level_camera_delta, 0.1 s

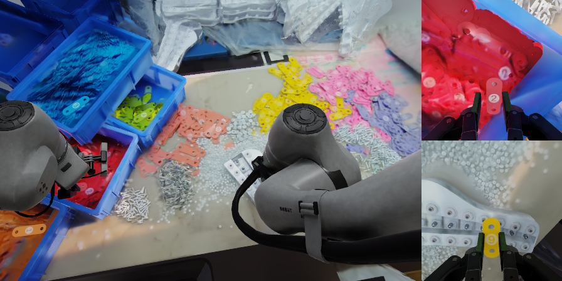R 160 714 210, 3 100 -4, 69 -5 -72, 24. L -369 708 223, -14 99 -2, 21 1 -98, 33. Camera 790, 0 90 44, 100 0 0

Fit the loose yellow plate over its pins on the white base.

R499508487503510500476 L498501496498499503499
